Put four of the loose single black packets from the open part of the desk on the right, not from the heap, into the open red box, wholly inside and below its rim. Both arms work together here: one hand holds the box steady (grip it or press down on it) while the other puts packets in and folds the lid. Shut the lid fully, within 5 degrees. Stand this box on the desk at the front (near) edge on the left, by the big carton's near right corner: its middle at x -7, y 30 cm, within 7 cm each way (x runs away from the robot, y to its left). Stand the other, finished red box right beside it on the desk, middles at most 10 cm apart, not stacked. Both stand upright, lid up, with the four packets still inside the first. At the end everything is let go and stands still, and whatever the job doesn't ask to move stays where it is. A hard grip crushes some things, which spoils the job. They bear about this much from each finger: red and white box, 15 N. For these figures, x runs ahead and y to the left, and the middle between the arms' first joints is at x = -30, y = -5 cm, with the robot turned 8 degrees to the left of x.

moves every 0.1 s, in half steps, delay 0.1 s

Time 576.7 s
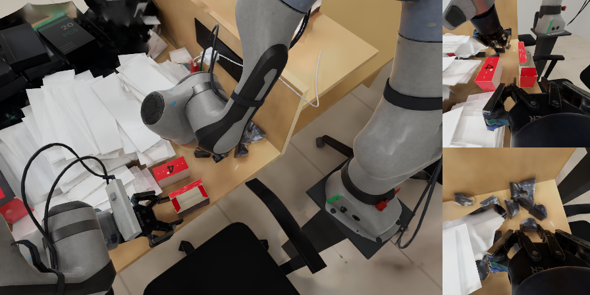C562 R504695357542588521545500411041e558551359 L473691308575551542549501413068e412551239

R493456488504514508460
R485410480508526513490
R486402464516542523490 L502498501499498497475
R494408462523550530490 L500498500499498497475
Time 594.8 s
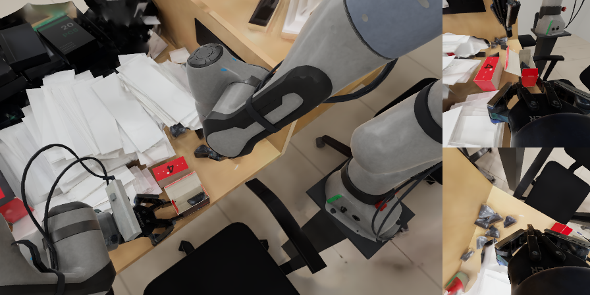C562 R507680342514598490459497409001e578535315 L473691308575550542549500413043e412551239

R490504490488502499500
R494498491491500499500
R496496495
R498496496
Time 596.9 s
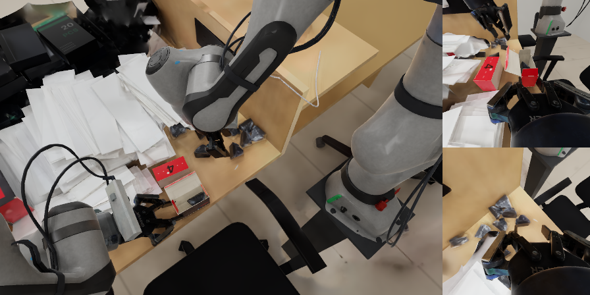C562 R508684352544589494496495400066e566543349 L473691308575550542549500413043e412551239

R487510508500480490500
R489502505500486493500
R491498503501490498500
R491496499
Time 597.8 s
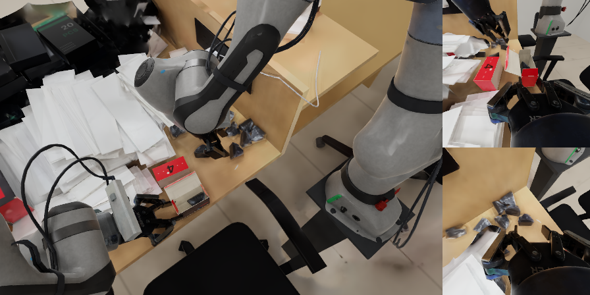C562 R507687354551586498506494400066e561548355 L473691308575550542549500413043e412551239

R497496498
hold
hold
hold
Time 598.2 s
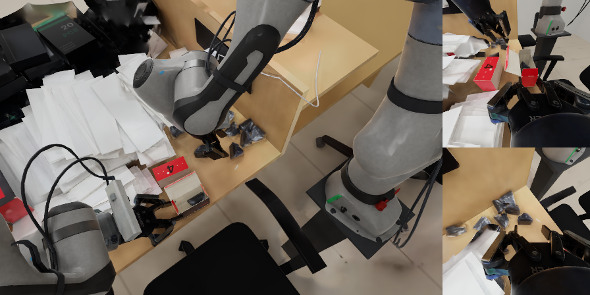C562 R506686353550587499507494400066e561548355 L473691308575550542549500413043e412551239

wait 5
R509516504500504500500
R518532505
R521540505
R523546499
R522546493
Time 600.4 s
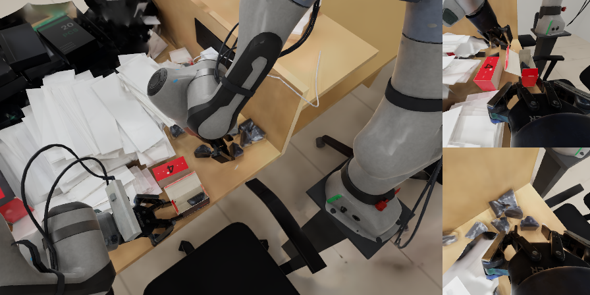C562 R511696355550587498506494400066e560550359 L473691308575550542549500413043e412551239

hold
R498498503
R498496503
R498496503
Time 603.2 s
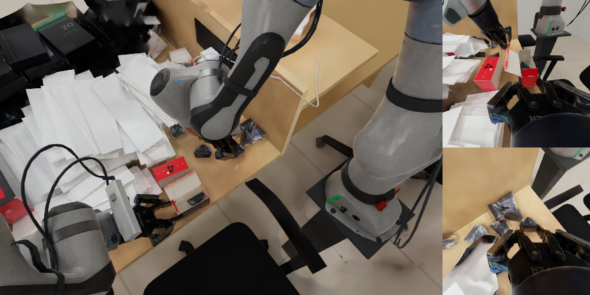C562 R513695355550586498505495400041e561549358 L473691308575550542549500413043e412551239

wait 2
R487456494500510507490
R476412486501520516490
R471402475504532529490
R478412473512540540490
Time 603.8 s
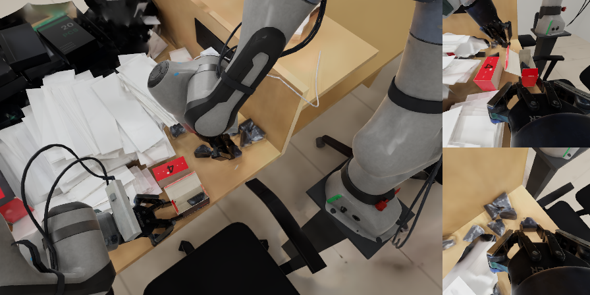C562 R509689351546588491497491400041e564546353 L473691308575550542549500413043e412551239

R489442463516548545490
R500466457520552545490
R503476456523554545490
R499478458523554545490
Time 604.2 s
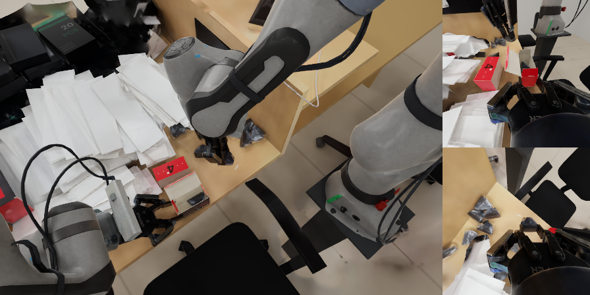C562 R504680340522595480471487405041e574536330 L473691308575550542549500413043e412551239

R492474458524554546490
R484468453522554546490
R476468450519554547490
R472470449516554547490
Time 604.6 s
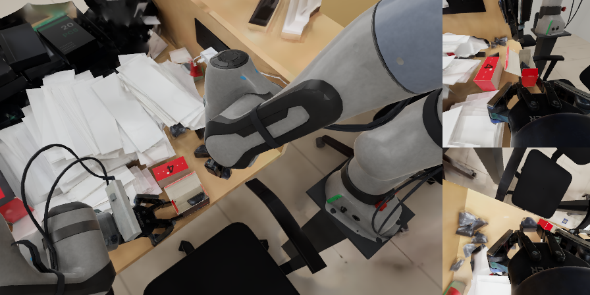C562 R502678330494599484447483417041e585535304 L473691308575550542549500413043e412551239

R447478440512552542490
R423486425507550539490
R402496421502544533490
R387508418498538528490e367484610
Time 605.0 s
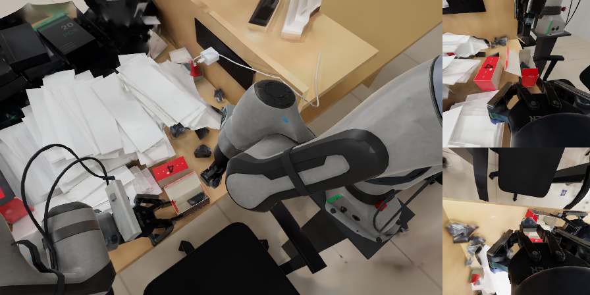C562 R495674323468595499432476431041e593537296 L473691308575550542549500413043e412551239

R392518424490530522490e356488619
R392520431485526519490e365496599
R401516440479518517490e388502579
R406512439480512515490e411508556
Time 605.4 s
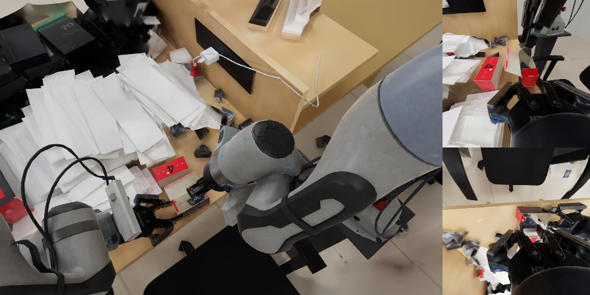C562 R487677317461591510425474439041e581536301 L473691308575550542549500413043e412551239

R420500443481508514490e439506540
R432492444484504513490e458504530
R442484451485502511490e475502526
R449474461488500511490
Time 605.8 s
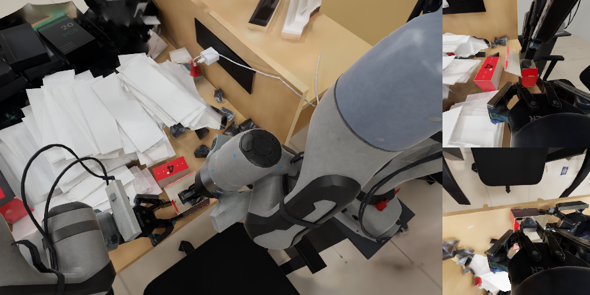C562 R482682314460591508423471443041e572537305 L473691308575550542549500413043e412551239

R451466469491500513490
R450462466491500513490
R452464465491498513490
R452464467491498513490
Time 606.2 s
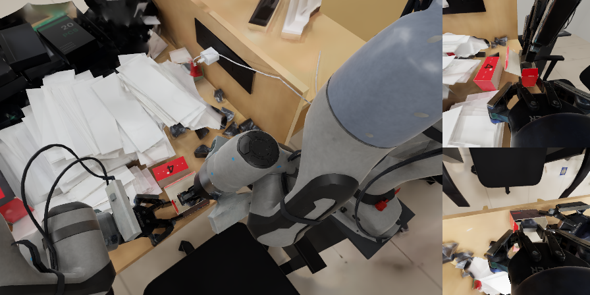C562 R482682313460591507423471444041e571538306 L473691308575550542549500413043e412551239

R460468473493498510490
R475478483494500505490
R488486489
R499494494
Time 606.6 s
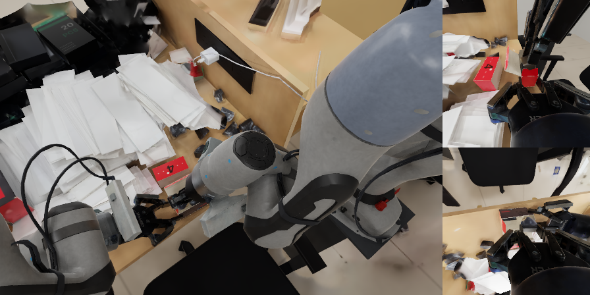C562 R476678310456589505424466444041e571538306 L473691308575550542549500413043e412551239

R506498499
R507502500
R508504498
R509506497
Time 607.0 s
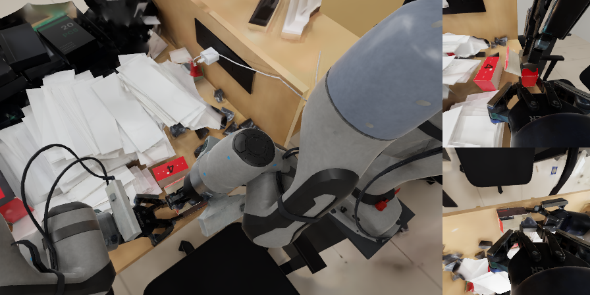C562 R475677310455589504424464445041e571537308 L473691308575550542549500413043e412551239

R508506498
R507504500
R505504503
R502502504
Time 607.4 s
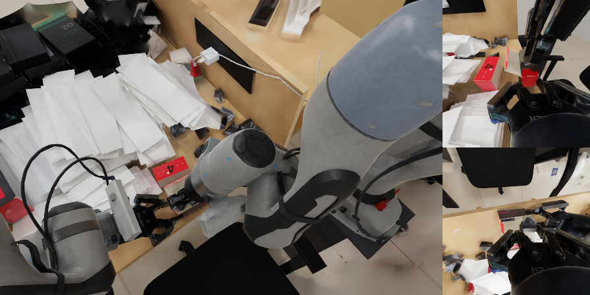C562 R476678309456590504424465445041e571537308 L473691308575550542549500413043e412551239

hold
hold
hold
R499506502
R497514501502496501490
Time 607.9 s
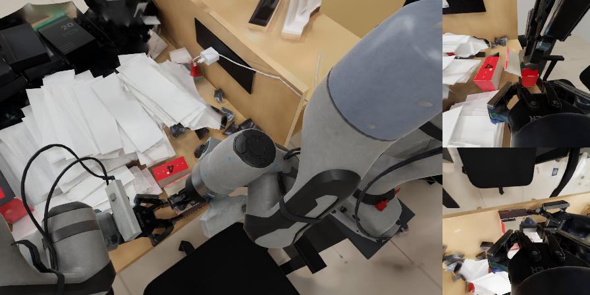C562 R476678309456590504424465445041e571537308 L473691308575550542549500413043e412551239

R497520501
R495524504
R495528504501500503490
R495532504
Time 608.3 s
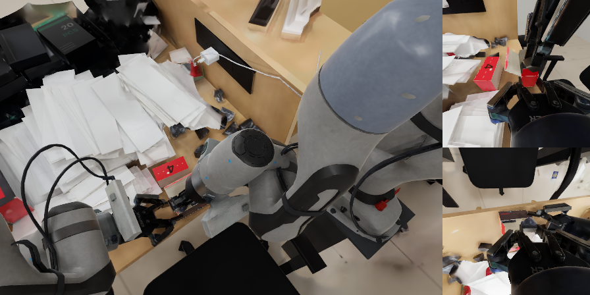C562 R476680309456590502426465442041e569538309 L473691308575550542549500413043e412551239

R494536505
R495540504503502502490
R494534501
R493526500
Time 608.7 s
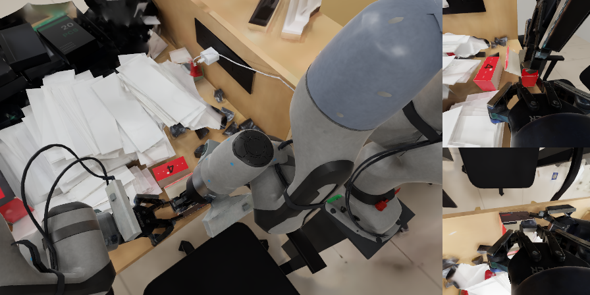C562 R477683309456590501427465441041e566539310 L473691308575550542549500413043e412551239

R492518502
R490514500
R488512499
R488510499
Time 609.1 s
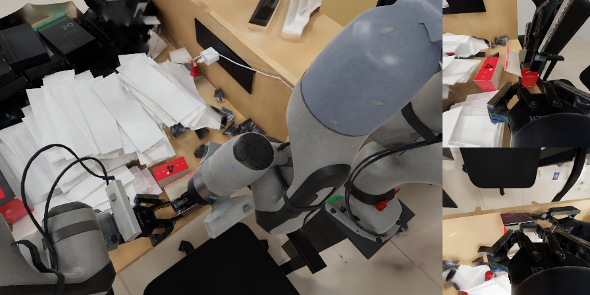C562 R477684309456590501427465441041e564540309 L473691308575550542549500413043e412551239

R490510500
R490510500
R490506500
R493502500
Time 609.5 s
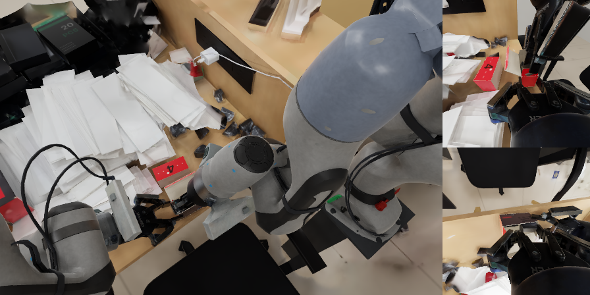C562 R476685309455590502427465442041e562541307 L473691308575550542549500413043e412551239

R496498502
R498496499
R498494499
R498494499
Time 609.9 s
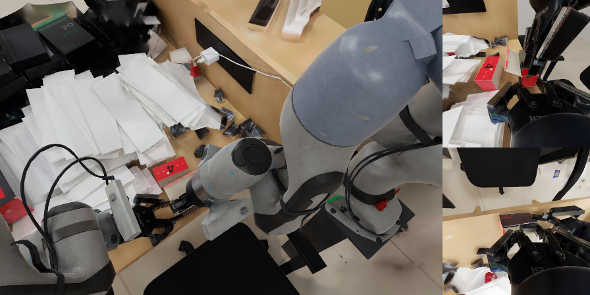C562 R476686309455589503426465442041e561541306 L473691308575550542549500413043e412551239

R498494499
R498494499
R499494497
R501494498
R501494498
R501494498
R504492501
R508488503
R508488503
R509490501
R513494499
R514498497
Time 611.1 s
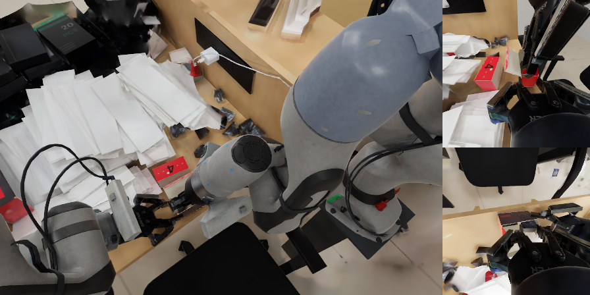C562 R475685310455589503426464443041e562541307 L473691308575550542549500413043e412551239

R514500497
R513502499
R512502501499500497514
R508504503499500497510 L496500502
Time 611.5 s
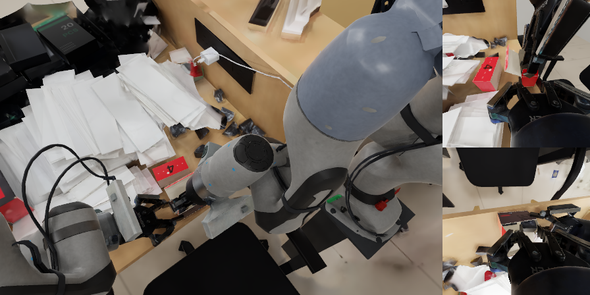C562 R476684309455589502427464442041e563540307 L474691308576550542548500413043e412551239

R507504505499500497510 L496500502
R505504503501500498505 L496500502
R502504504 L496500502
R501502503 L496500502
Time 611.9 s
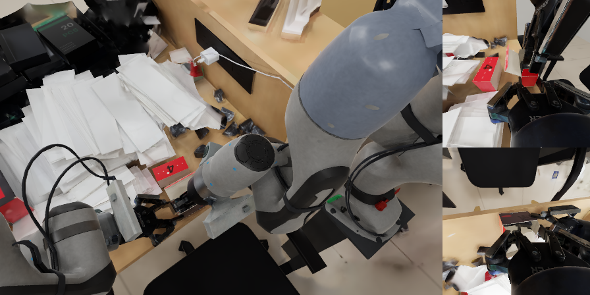C562 R476684309455589502427465441051e564540308 L474691308576550542548500413043e412551239

L496500502
L496500502
hold
hold
hold
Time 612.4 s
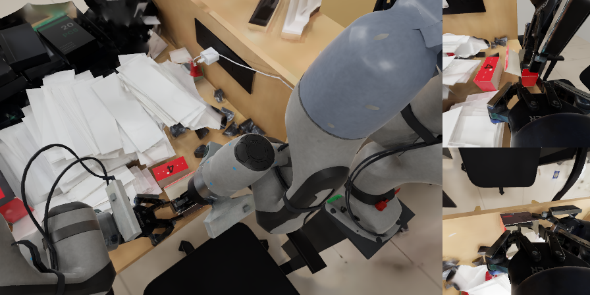C562 R477684310455590502427465441050e564540308 L473691308575550542549500413043e412551239

hold
R511464505502512497515
R524426511506524492515
R563426528508534488515e667486394
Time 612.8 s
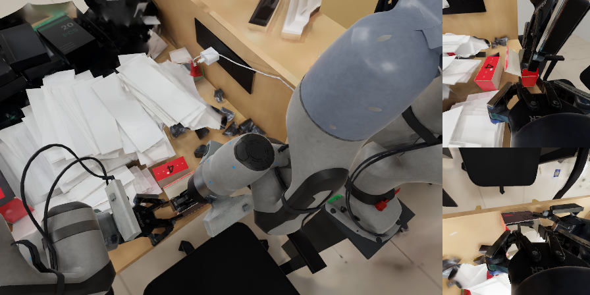C562 R477684312456590505425466442057e565540307 L473691308575550542549500413043e412551239

R599430536506542485500e700500363
R620432558506552485500e720522338
R634430584510562485500e733546315
R604430621518572488500e691564298
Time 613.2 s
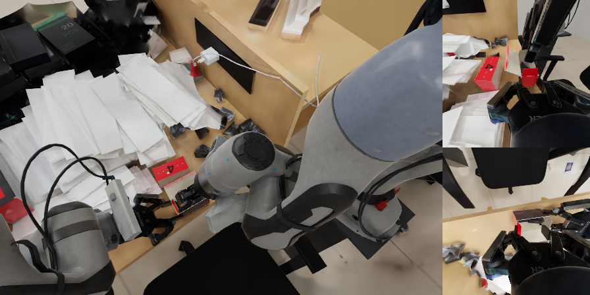C562 R486684317467594511417477450065e574539299 L473691308575550542549500413043e412551239

R559422647524580492500e638582294
R501416651529572500500e578590311
R455426644532560503500
R444454614529544500500
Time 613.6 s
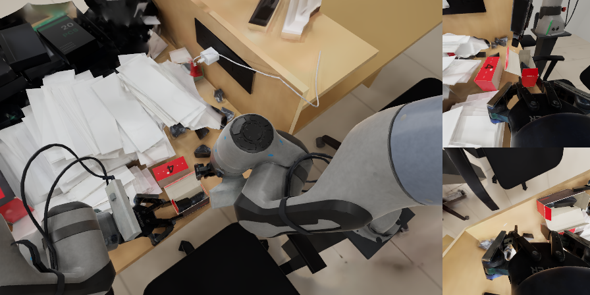C562 R498681333483596523403488478065e585543283 L473691308575550542549500413043e412551239

R450482592522536496500
R458506573517524497500
R464520563514514500500
R472526551512508501500
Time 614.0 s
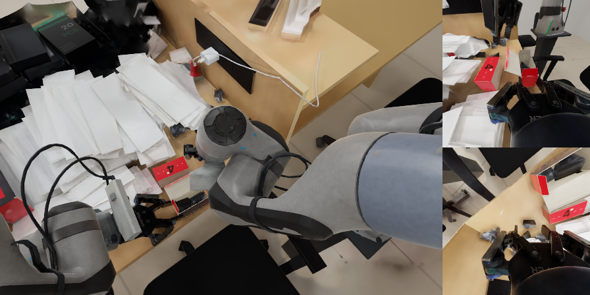C562 R493681344490594531401491493065e578551273 L473691308575550542549500413043e412551239

R473524542512504503500
R475512529509502504500
R475500519507502505500
R474490514505502506500
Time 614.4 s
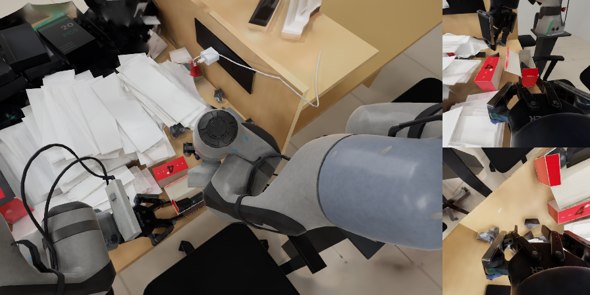C562 R493686348492594534400493495065e570553273 L473691308575550542549500413043e412551239

R475486512505502506500
R477486513505502506500
R477486513505502506500
R481488514505502506500
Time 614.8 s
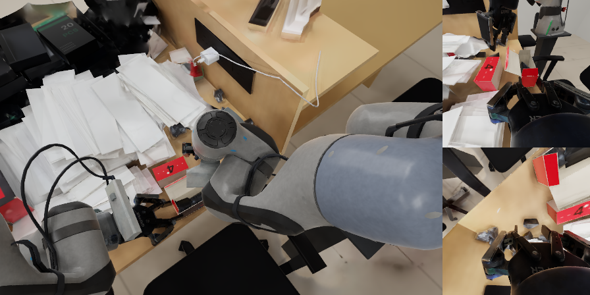C562 R492686348491593534400492494065e569553274 L473691308575550542549500413043e412551239

R488492511
R494496508
R498498506
R499500504
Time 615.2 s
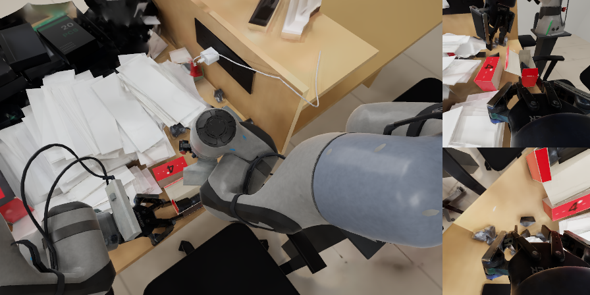C562 R490685349489593535401490495065e569553274 L473691308575550542549500413043e412551239

R502500504
R502500504
R502500504
R502500504
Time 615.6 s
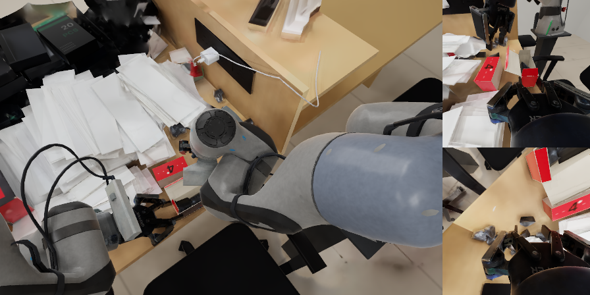C562 R490685349489593536401490495065e569553274 L473691308575550542549500413043e412551239

R502500504
R502500504
hold
hold
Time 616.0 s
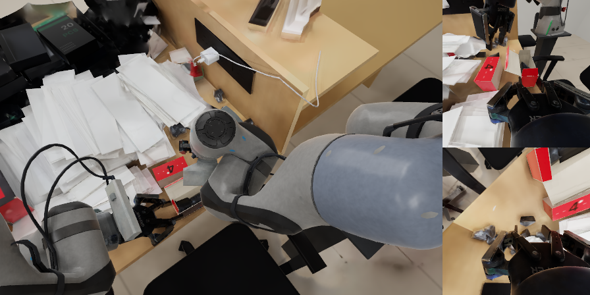C562 R490685350489593536401490495065e569554273 L473691308575550542549500413043e412551239

hold
hold
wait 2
R499518502498502499500
R497536505
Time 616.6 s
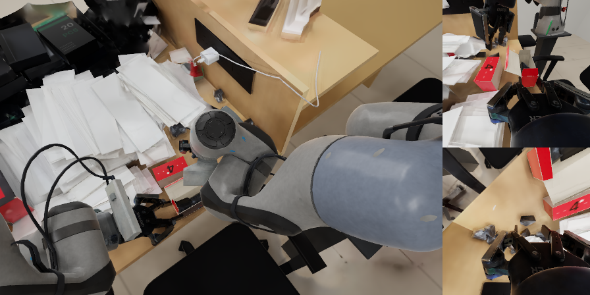C562 R490685350489592537401490495065e568554273 L473691308575550542549500413043e412551239

R494542508
R489538509
R487530508
R485526504
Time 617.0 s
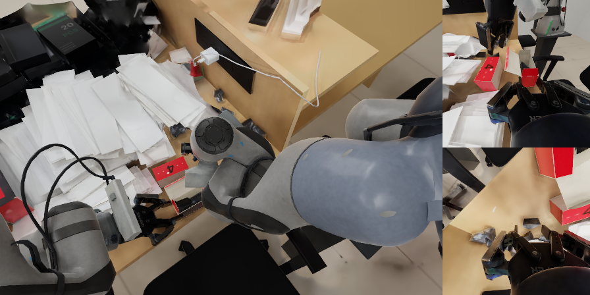C562 R491691352491592538400492496065e562556275 L473691308575550542549500413043e412551239

R484524501
R484524501
R486514500
R487504498
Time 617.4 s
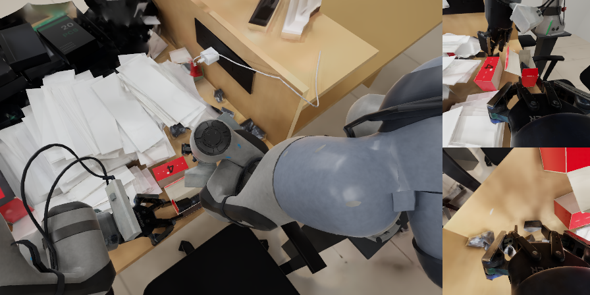C562 R490695353492592538400492497065e557557277 L473691308575550542549500413043e412551239

R488500497
R490498493
R488498492
R488496492
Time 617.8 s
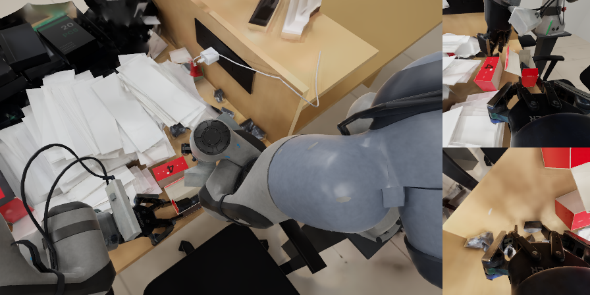C562 R490696354492592538400492497065e556557278 L473691308575550542549500413043e412551239

R490496493
R493496495
R497498498
hold
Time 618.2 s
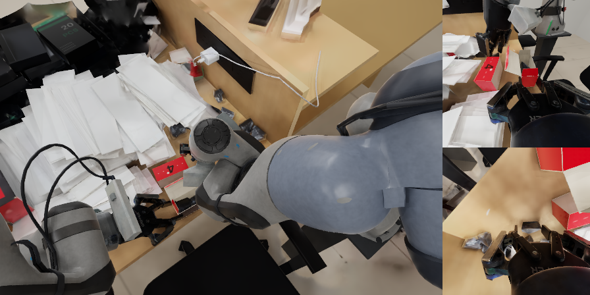C562 R489696353490592537400491496065e556557278 L473691308575550542549500413043e412551239

hold
hold
R501502498
R501502498
R501502498
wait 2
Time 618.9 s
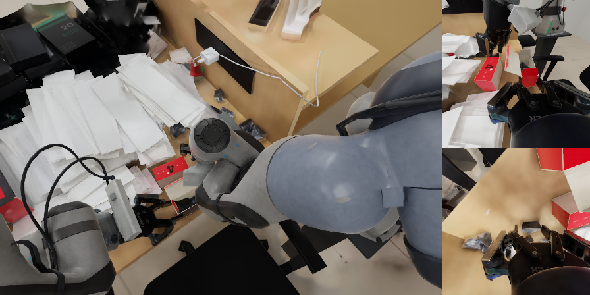C562 R489696354490592537400491496065e556557278 L473691308575550542549500413043e412551239

hold
R499500497500500500460
R498500499500500500460
R498500499500500500460
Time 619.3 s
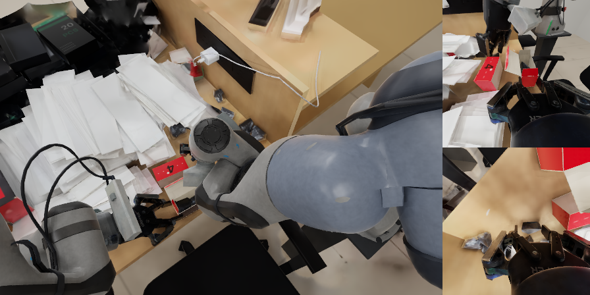C562 R489696353490593537400491496057e556557278 L473691308575550542549500413043e412551239

R500500500500500500460
R501500498500502500460
R503500499500502500460
R503500499500502500460
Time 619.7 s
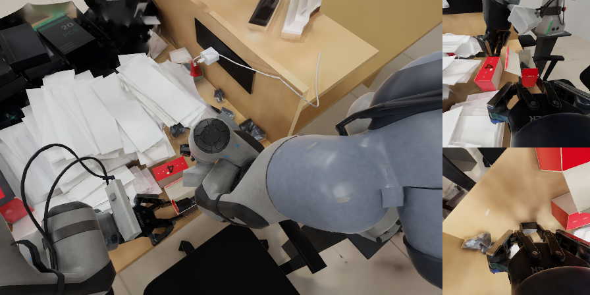C562 R489696353490592537401491496042e556557278 L473691308575550542549500413043e412551239

R503500499
R503500499
R503500499
R503500499
R505460489495496497490
R507418478490492490490
R517404458478482483490
R530410438469474474490
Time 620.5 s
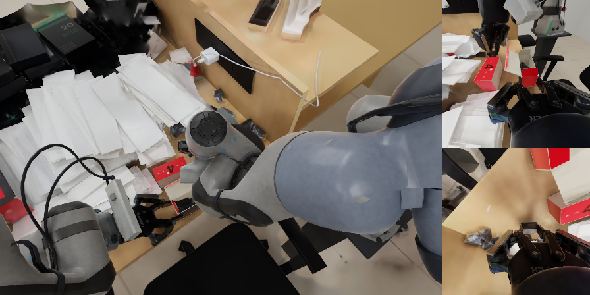C562 R488690353492594534400493495042e560555277 L473691308575550542549500413043e412551239

R546438425461466469490
R554460425457462463490
R554470425454460461490
R546468425454460461490
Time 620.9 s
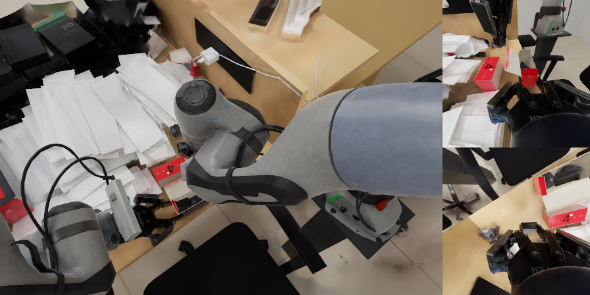C562 R493679342503599515402506481042e573546282 L473691308575550542549500413043e412551239

R531466427453460463490
R520464429454460464490
R494470428458462466490
R470476426461464469490
